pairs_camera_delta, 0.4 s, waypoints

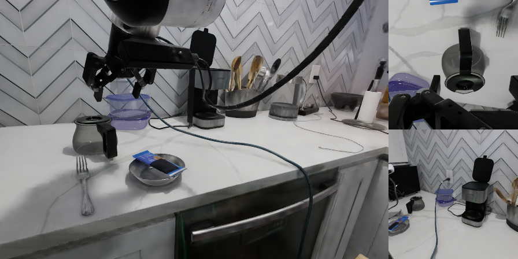R -180 -74 475, -42 68 60, -71 17 -68, 82. Camera 269, 5 -95 -31

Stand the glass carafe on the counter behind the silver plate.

position x=+7 y=+3 z=-7 rotation rx=-0.7 ry=-0.9 rz=-1.6 grip=-1
